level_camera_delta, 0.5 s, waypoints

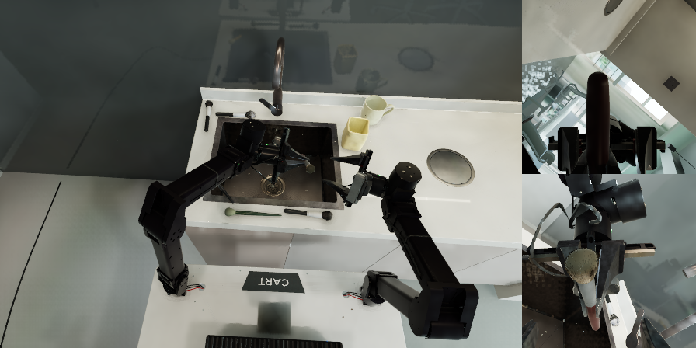R 200 679 418, -92 1 39, 25 -75 61, 66. L 130 709 470, 97 24 -3, 21 -77 61, 11. Camera 912, 0 86 51, 100 0 0

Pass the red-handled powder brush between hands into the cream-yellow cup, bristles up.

R492496501504496499499 L511495499500503497489
